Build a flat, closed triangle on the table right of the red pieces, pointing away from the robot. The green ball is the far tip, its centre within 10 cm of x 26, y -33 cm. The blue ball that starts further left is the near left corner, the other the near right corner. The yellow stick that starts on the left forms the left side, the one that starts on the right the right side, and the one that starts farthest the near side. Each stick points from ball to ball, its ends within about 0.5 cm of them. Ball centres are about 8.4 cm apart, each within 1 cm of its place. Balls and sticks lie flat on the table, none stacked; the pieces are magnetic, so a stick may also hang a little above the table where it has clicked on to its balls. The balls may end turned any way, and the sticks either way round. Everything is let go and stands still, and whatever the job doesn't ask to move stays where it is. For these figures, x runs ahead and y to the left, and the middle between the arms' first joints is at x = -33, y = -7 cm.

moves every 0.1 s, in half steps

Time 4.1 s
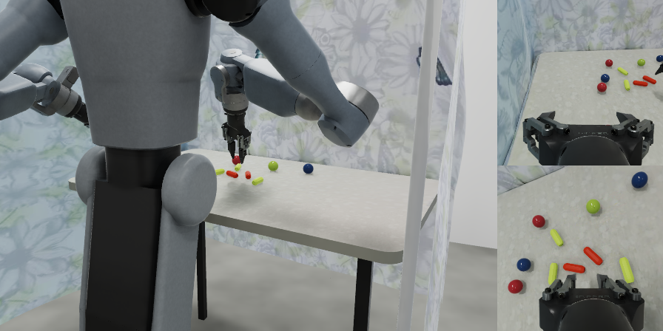C514 R492574571502590543571529436035e552528477 L409558572554557562576498435103e362525435

R453504545485506493500e512398639
R454502549485506493500
R457506546488504492500
R465510539488504492500e463438586
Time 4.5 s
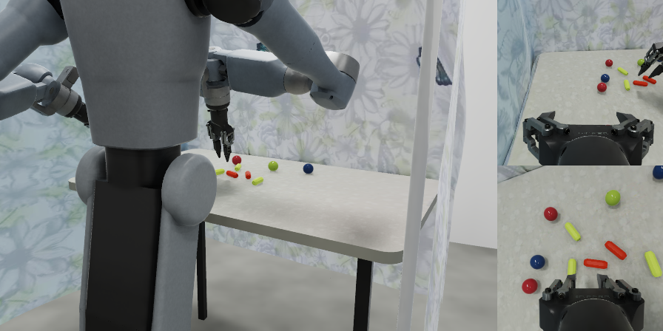C514 R481575579506594533570519432035e549513500 L409558572554557562576498435103e362525435

R476510529490506493500e469448567
R484508530494504493500
R486514520494504495500
R489514515493502497500e481468533
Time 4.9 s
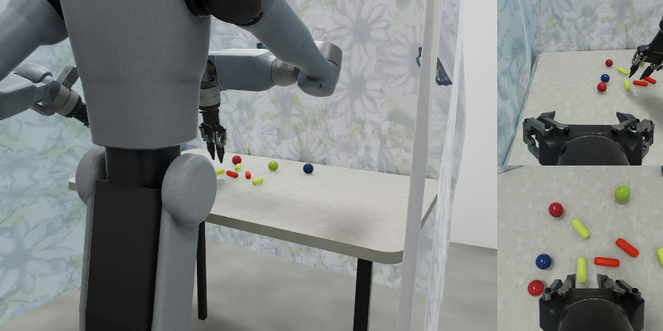C514 R477577583510596527569513429035e543507510 L409558572554557562576498435103e362525435

R492508512e490456531
R500504515
R499510508
R497512507e495470515
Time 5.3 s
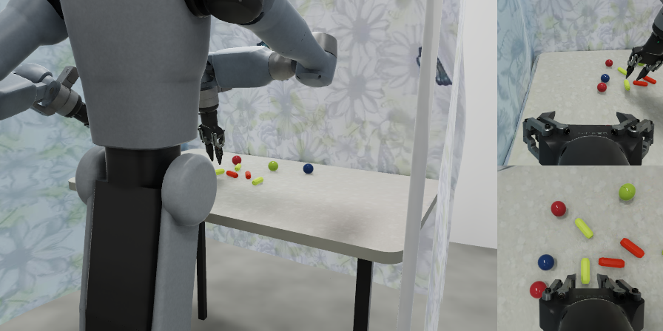C514 R476579585510596526569512429035e542501514 L409558572554557562576498435103e362525435

R498510505e498460519
R502504510
R501508507
R499508502
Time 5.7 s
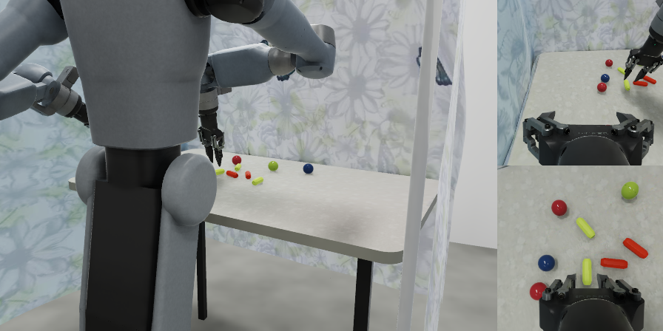C514 R476581586511596527569512429035e542497516 L409558572554557562576498435103e362525435

R500504500e498488505
Re499488506
hold
hold
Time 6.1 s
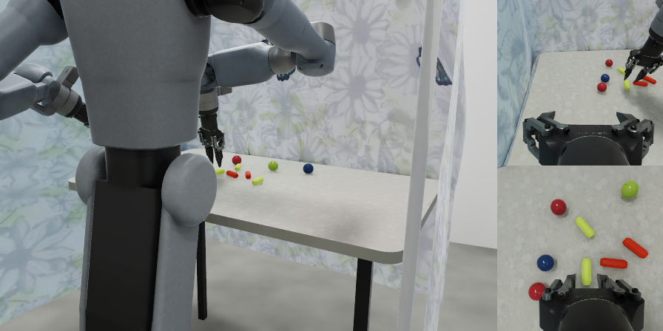C514 R476581586511596527569512429035e542496516 L409558572554557562576498435103e362525435

hold
R501514503
R506528507500502500500
R506534505
R506530507
